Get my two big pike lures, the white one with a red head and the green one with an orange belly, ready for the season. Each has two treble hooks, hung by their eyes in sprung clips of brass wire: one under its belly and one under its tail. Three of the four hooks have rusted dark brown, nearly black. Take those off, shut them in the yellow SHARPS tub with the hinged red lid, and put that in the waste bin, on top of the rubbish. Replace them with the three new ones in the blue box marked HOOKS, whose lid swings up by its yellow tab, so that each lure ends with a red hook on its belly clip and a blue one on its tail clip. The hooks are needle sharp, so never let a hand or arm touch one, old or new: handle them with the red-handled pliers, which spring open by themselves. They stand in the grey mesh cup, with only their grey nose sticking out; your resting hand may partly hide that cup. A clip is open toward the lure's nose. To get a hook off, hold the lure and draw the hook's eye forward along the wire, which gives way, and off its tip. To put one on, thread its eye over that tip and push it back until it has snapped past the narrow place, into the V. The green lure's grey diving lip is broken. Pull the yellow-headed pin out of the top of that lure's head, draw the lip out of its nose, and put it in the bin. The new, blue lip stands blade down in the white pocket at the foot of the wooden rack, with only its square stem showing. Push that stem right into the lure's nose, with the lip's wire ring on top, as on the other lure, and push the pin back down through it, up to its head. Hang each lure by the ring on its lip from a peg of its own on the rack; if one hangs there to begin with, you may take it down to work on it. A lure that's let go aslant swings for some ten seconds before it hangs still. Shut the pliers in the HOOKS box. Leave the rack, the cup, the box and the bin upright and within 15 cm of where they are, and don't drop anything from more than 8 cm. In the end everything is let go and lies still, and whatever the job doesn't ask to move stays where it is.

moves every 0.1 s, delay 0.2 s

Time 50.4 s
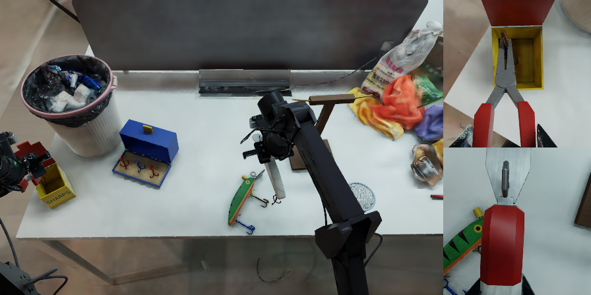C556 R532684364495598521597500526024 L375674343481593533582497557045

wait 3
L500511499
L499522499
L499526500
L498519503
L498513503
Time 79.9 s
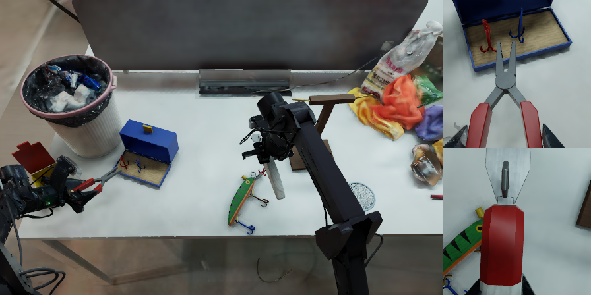C556 R531683364494598521596500527024 L408701352555564555575492434053

L508502506504503497500
L505496501502502497500
L505496501502502497500
L506496500501502497500
L505496500501502496500
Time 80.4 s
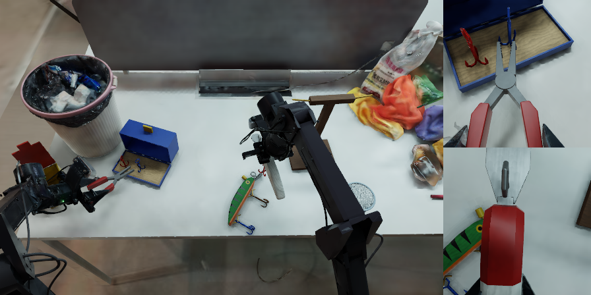C556 R531683364494598521596500527024 L411705355556562555572497430053

L504497500501501497500
L503498500
hold
hold
L504502504
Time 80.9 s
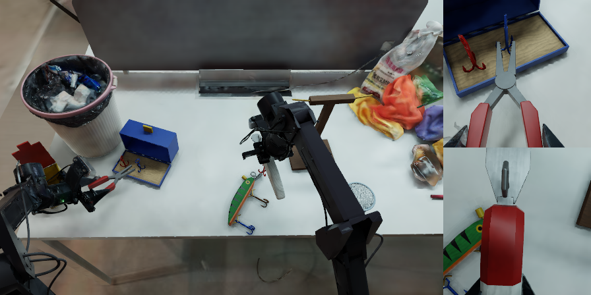C556 R531683364494598521596500527024 L412704355558560555571495429053

L506504508502500500500
L505504507
L504504506
L504503506
L504503507
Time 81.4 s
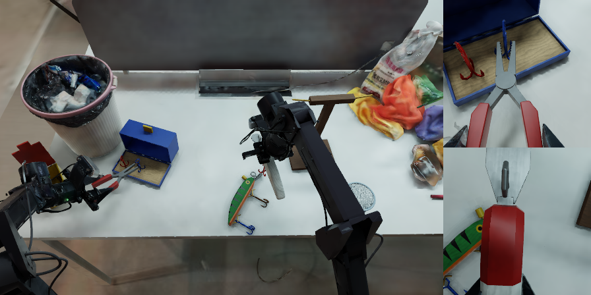C556 R531683364494598521596500527024 L414704357559559555570497429053

L503503506
L503503507
L502503507
L500502505
L498502504
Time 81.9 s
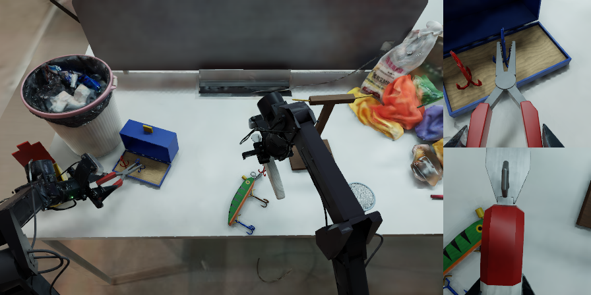C556 R531683364494598521596500527024 L417705360560558555570496429053

L497502503
L496502502500499502460
L496501502500499502460
L497502502500499502460
L498501501499499501460
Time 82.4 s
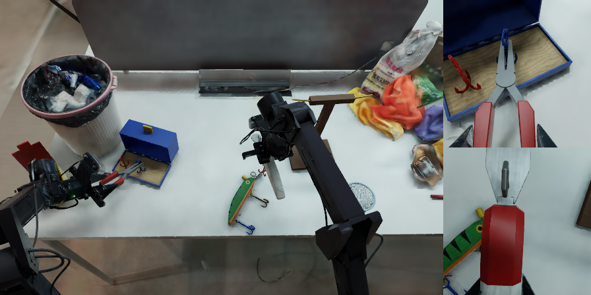C556 R531683364494598521596500527024 L417705360560558555570496429045

L498501501499499501460
L498501500
hold
hold
L500502499
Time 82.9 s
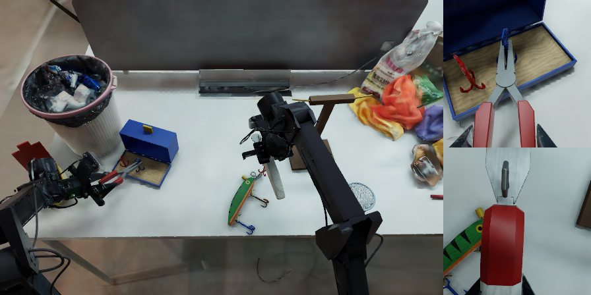C556 R531683364494598521596500527024 L416705361559559556571497429045

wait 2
L500490498
L499478498
L496468492
L493461488503502500490
L515472485503505499490
L541483487504509498490
L564491490504513497490
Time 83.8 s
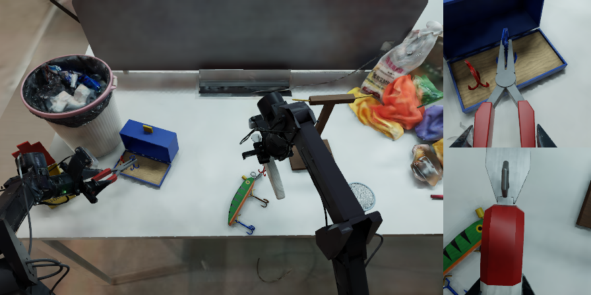C556 R531683364494598521596500527024 L414695357557561555571497430045

L569494494504512497490
L569495495505511497490
L567496496505511497490
L566495497505510498490
L567495497504510498490
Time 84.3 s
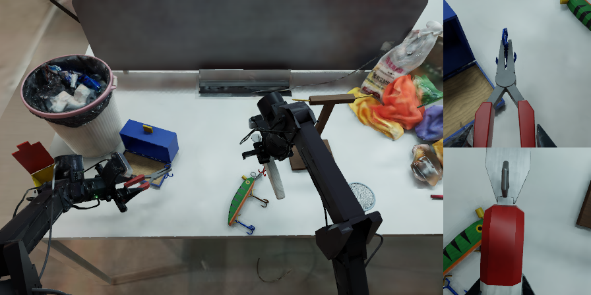C556 R531683364494598521596500527024 L446695351569558543555495417044

L568495496504510498490
L568496496505510497490
L567498496504510497490
L568498496504510497490
L566496498504510497490
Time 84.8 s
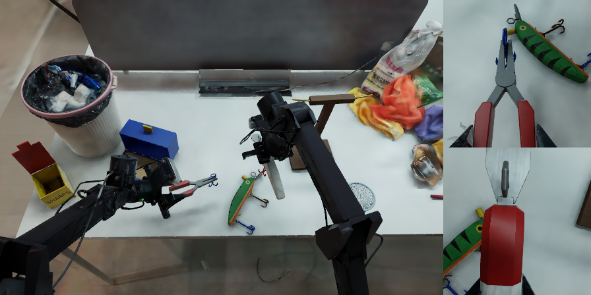C556 R531683364494598521596500527024 L479696346577556531540497408044

L565494499505510497490
L555493503504507497490
L548492505504504497490
L538491508503502498490
L533490510503500498490
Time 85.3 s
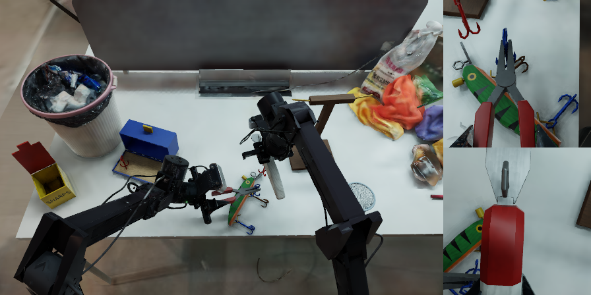C556 R531683364494598521596500527024 L506698343581555521526498404044

L519491507502500498490
L508494504
L502494503502500498490
L502494503502500498490
L502493503503500498490
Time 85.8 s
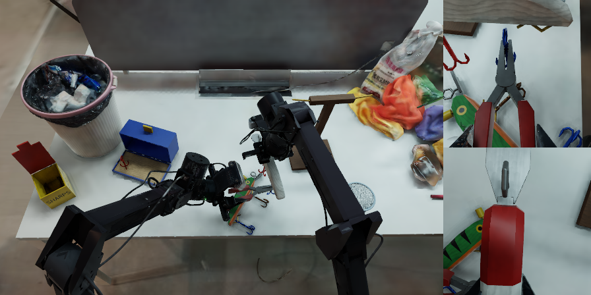C556 R531683364494598521596500527024 L514697345581555521526498403044

L502493503503500498490
L502494503502500498490
L501495501
L501497500
L501497500
